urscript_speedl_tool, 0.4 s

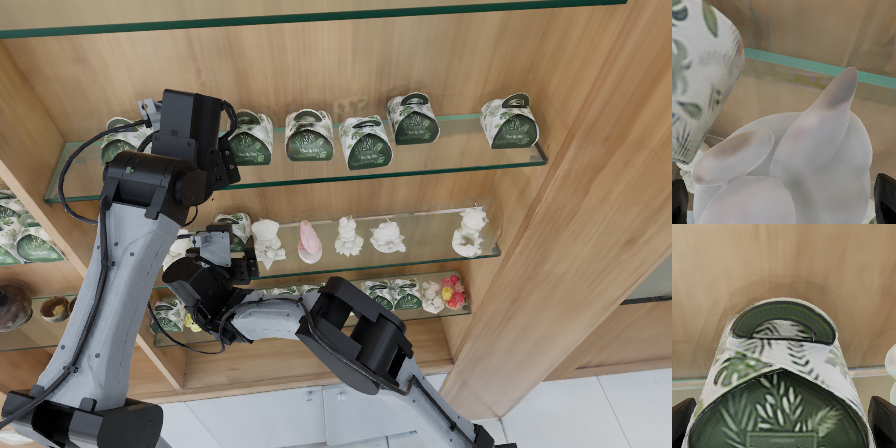R -215 728 536, 1 21 98, 100 -4 0, 83. L -232 485 497, -34 60 73, 91 1 41, 93. Camera 761, 0 78 62, 100 0 0

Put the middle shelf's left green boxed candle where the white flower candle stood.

speedl(in_tool([-0.001, 0.000, 0.000, 0.00, 0.00, 0.00]), a=5) # right
rq_move(44) # right
speedl(in_tool([0.000, 0.000, 0.000, 0.00, 0.00, 0.00]), a=5) # left
rq_move(13) # left
